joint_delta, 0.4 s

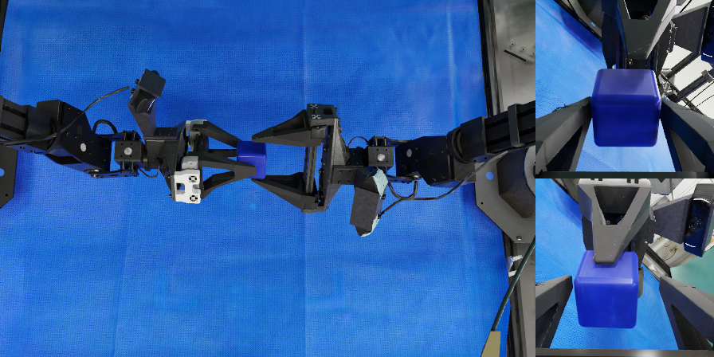R joints 0 16 54 -1 -71 -45, -2 -14 154, -2 100 1, 70 1 72, 56. L joints 0 19 51 0 -70 -45, 0 3 142, 1 -100 -1, -71 -1 71, 41. Camera -160 5 801, 20 -4 -98, 1 -100 5

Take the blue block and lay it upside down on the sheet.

R502513485505510500496 L500500500500500500459
